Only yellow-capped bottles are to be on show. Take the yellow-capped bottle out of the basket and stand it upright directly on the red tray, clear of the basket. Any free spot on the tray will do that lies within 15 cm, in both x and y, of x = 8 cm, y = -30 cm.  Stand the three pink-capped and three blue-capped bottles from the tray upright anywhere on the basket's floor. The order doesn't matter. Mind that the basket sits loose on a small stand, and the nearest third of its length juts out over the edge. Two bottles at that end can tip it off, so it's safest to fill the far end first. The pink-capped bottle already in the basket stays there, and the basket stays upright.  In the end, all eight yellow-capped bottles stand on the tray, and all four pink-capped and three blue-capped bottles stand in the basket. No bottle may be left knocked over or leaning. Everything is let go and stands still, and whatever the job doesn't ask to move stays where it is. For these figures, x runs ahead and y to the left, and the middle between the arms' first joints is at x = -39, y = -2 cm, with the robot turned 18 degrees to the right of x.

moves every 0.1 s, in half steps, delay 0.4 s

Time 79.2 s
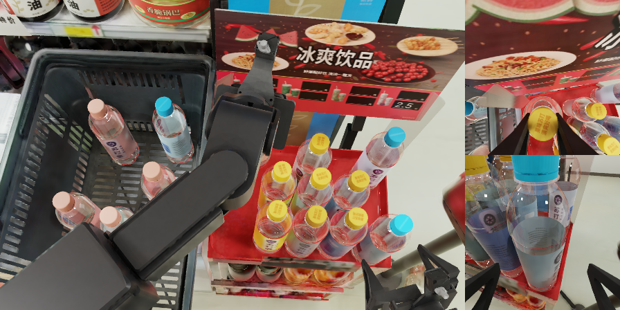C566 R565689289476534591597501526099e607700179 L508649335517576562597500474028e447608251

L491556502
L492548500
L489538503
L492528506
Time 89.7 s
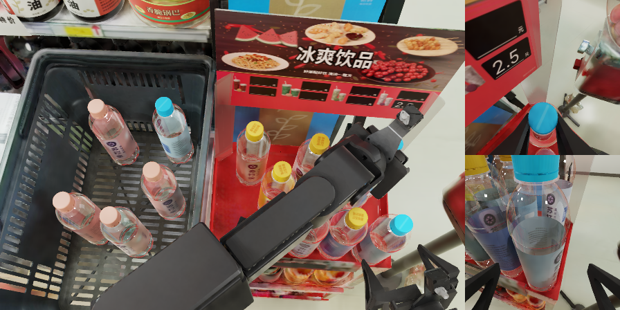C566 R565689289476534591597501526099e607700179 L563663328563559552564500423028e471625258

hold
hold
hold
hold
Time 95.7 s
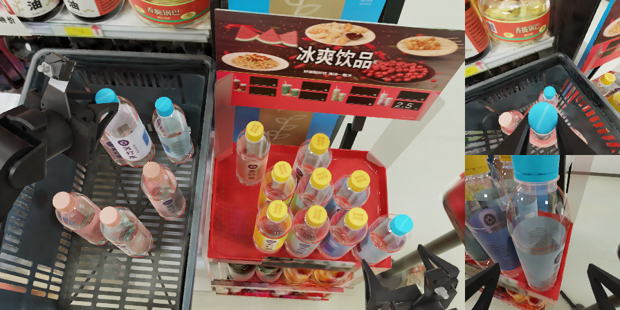C566 R565689289476534591597501526099e607700179 L453644333545554571585498448028e414622224

L496558501493498502490
L501552504
L503556505
L506560502e513530507
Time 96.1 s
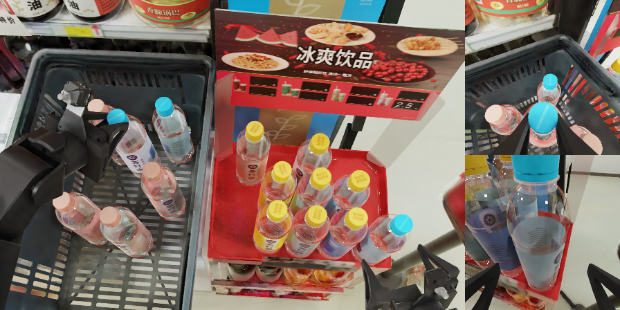C566 R565689289476534591597501526099e607700179 L453657332545554571585498448028e415627224

L508552502e511528505
L507536504
L507524506
L505520505
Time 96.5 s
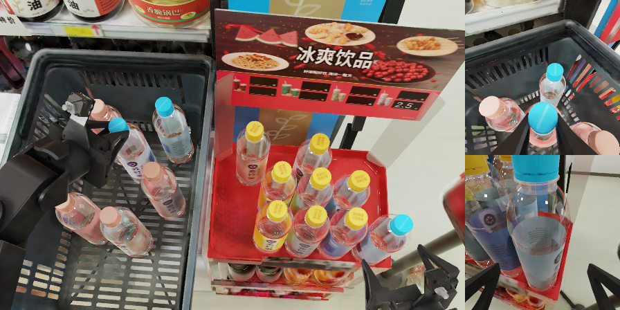C566 R565689289476534591597501526099e607700179 L452664333544555571585499448028e415630224

L507526504
L508530502
L508532502
L508526502
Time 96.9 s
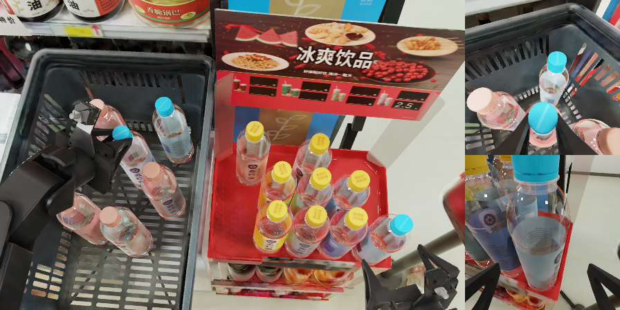C566 R565689289476534591597501526099e607700179 L452668333545555571585498448028e416632224

L508520502
L508516502
L508516502
L508512500
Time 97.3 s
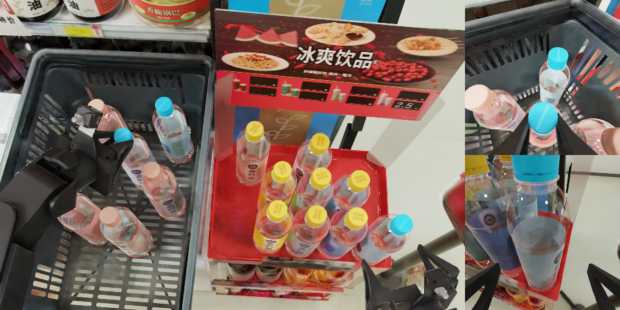C566 R565689289476534591597501526099e607700179 L452670333544555571586498448028e417633224

L502512499
L502512499
L502510499
L502510499
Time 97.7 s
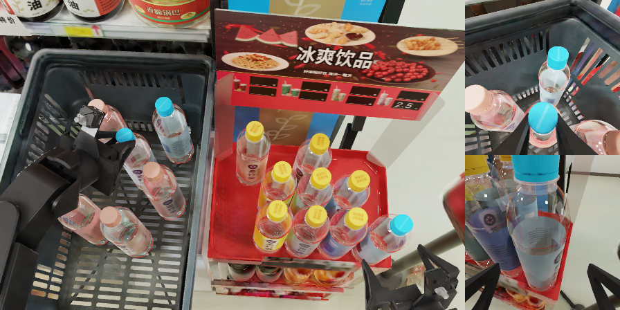C566 R565689289476534591597501526099e607700179 L453671333545555571585498448028e417634225

L502510499
L501508498
L501506498
L501504498
L500504500
hold
hold
hold
L499504498
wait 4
L499502498500500500514
L499502498500500500513
L499502498500500500512
L498496501
L498492501
L498492501
